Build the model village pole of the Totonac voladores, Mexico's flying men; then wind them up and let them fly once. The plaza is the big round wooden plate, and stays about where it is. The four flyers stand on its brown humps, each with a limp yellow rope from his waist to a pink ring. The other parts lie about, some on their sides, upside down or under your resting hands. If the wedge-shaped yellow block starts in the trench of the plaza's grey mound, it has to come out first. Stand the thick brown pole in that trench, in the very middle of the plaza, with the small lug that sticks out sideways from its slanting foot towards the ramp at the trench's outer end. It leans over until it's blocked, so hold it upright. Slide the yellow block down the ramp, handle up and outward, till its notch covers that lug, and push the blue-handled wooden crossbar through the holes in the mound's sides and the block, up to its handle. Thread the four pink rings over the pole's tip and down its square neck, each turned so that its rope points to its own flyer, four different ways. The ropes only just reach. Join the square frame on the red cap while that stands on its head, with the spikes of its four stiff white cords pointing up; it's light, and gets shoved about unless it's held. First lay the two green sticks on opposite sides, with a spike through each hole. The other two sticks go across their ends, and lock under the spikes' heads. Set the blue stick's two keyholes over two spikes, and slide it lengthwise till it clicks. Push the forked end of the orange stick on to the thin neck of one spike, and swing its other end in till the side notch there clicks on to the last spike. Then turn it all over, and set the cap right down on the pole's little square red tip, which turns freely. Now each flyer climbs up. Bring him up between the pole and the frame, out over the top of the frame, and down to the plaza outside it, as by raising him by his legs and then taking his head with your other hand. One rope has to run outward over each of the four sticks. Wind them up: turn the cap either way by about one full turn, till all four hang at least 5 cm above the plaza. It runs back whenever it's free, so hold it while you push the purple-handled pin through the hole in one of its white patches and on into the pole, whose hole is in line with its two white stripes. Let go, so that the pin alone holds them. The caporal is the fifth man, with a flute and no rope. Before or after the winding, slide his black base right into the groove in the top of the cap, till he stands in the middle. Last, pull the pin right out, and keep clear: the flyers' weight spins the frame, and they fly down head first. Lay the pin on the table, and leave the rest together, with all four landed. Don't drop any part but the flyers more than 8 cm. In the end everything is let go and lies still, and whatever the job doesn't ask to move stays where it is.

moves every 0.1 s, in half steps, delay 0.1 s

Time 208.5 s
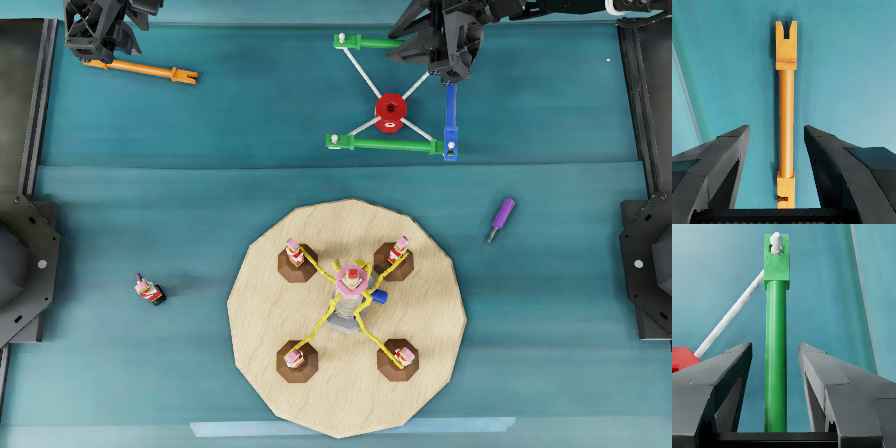C574 R516677362424564503505501600022 L434673361524597500483504402032

R500500500500500500490 L489538494495502504500
R500498500499500502495 L491538495495502504500
R500500500500502500495 L489538494495500504500
R500500500500502500495 L489536494494500503500
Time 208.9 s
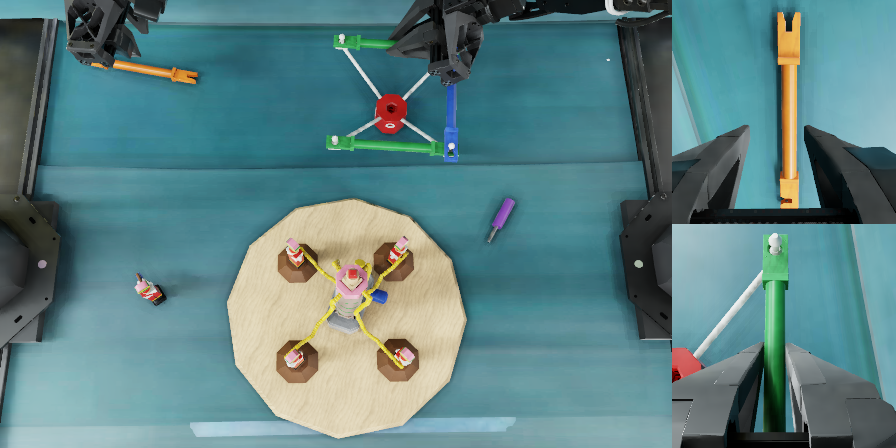C574 R516677362423564503505502600011 L433676362522597501482505402032

L490534493494502503500
L492528493495502504500
L493524492494500503500
L495522488494500503500
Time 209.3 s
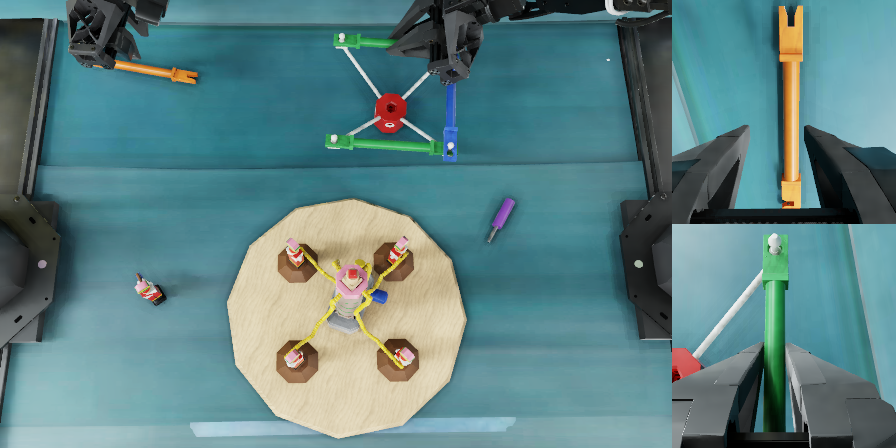C574 R516677362423564504506502600011 L432678363521598500482504402032

L497520489495500502500
L496520491
L496520491
L498514492
L498508495
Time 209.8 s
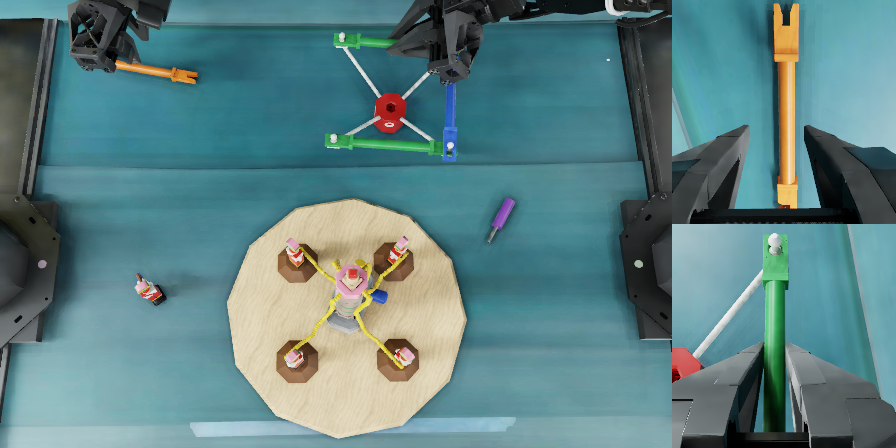C574 R516677362423564504506502600011 L432680362521598499482503402032

L499504497
hold
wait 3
L504524497
L506552494497500501500
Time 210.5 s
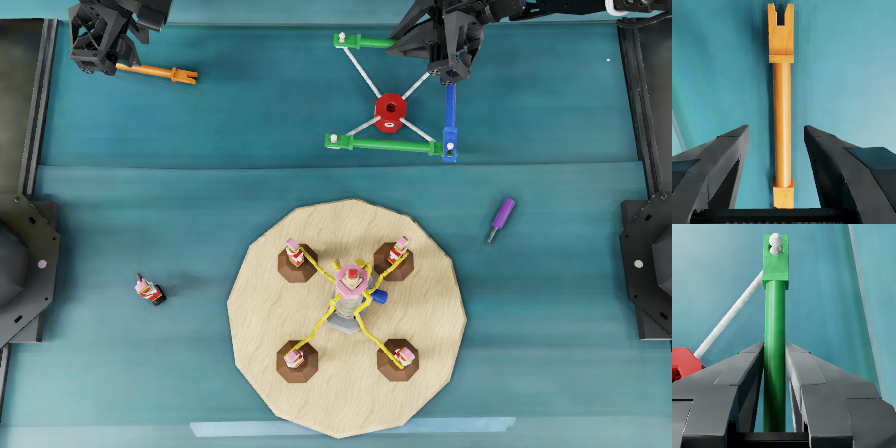C574 R516677362423564504506502600011 L431682361521598498482502402032

L506554494
L510540494
L509524496
L510518494
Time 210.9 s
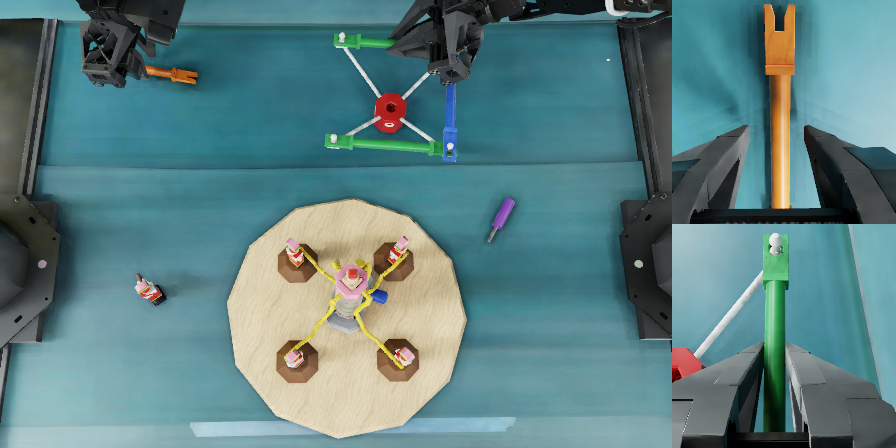C574 R516677362423564504506502600011 L432690361520598497483501401032

L510510494
L508506493
L507502495
L507502495
